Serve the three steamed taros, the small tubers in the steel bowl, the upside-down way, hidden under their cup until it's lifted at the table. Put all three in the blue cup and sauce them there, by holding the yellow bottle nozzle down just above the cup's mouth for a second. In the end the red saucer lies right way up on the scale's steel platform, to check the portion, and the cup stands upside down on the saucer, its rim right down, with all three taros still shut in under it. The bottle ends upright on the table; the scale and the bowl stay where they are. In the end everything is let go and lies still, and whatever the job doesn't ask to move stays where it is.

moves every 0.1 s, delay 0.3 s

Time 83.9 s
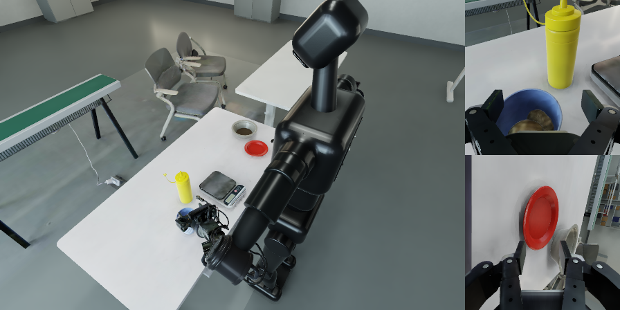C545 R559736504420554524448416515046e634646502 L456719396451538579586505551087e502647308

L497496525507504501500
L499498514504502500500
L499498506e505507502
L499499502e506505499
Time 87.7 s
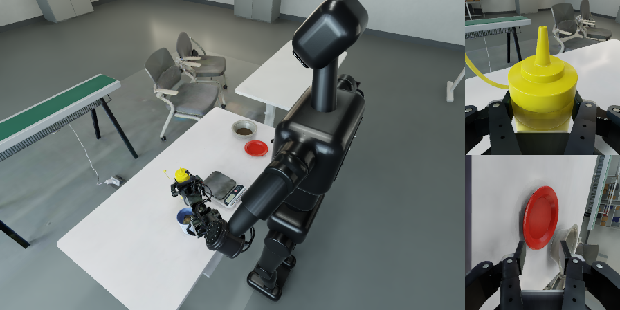C545 R559736504420554524448416515046e634646502 L445713429457524587588491546060e499664327

L503474485523492468490
L503476483524492467490
L504479480523493466490
L504480479523494466490
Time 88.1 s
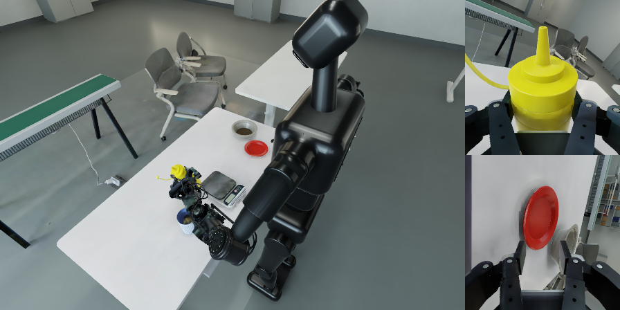C545 R559736504420554524448416515046e634646502 L445702425455516588567441545060e503663321

L503483477523494466490
L503486476524494466490
L504489474524495466490
L504492474524496466490
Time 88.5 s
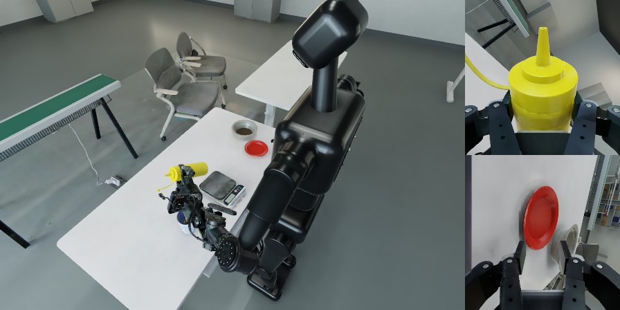C545 R559736504420554524448416515046e634646502 L446693417453508588523405521059e509662315

L504495473524497466490
L504497473524497466490
L503502473523497466490
L503505474523498467490
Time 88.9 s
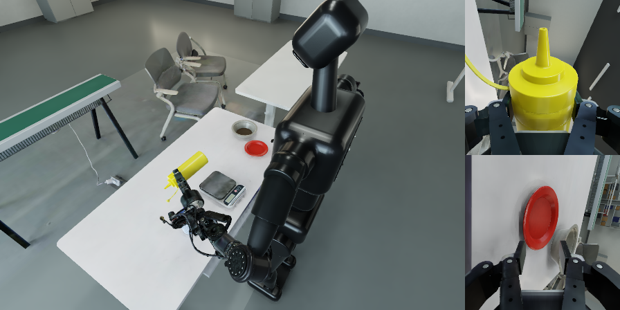C545 R559736504420554524448416515046e634646502 L448688407450499586472406483059e515661309

L503509476524498467490
L504513478525498466490
L504516483522498470490
L504517488520499474490
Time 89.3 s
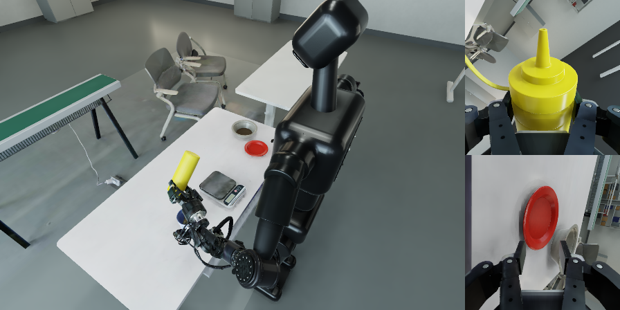C545 R559736504420554524448416515046e634646502 L448688397444493583434443451059e519659306

L503515494516500479490
L501512498513500484490
L501514500507500492490e510514509
L502517501502500498490e515519511
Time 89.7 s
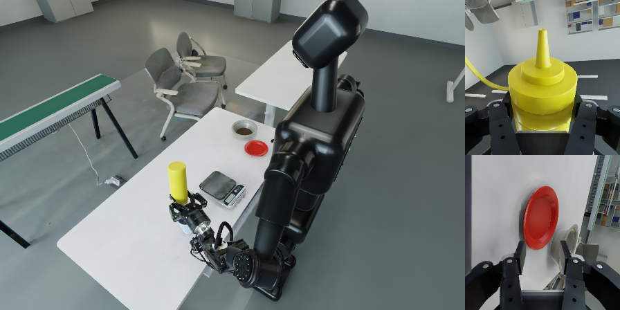C545 R559736504420554524448416515046e634646502 L449695391439492579422490438059e520660307

L501513499
L501505501
hold
hold
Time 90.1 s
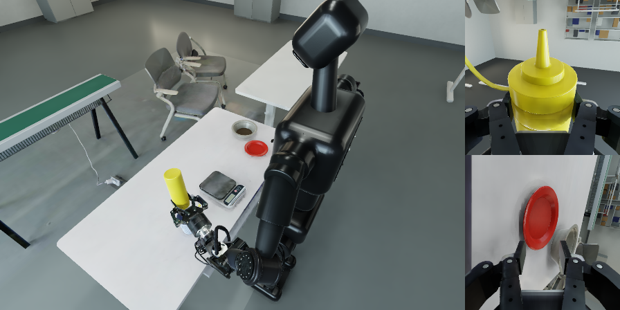C545 R559736504420554524448416515046e634646502 L450701391438491578422500438059e521664309

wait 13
L500490500497501503490
L500479501494501506490
L499478502486502515490
L500483506479503522490
L498485510476503527490e504496496
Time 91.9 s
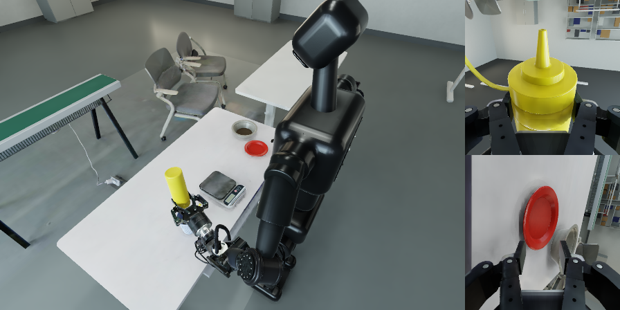C545 R559736504420554524448416515046e634646502 L450697392439491579421494439059e521663309

L497486514475504531490e502499498
L496490517476504532490
L496493521476504533490
L496495523477504534490
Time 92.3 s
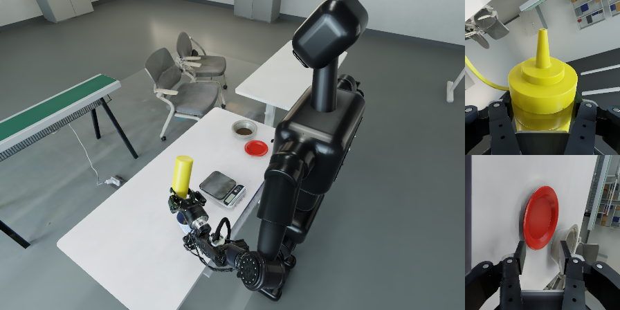C545 R559736504420554524448416515046e634646502 L449690397447498585430445455059e521660306

L496497524478505534490
L496501525478506534490
L497505525478506535490
L496509524478506535490
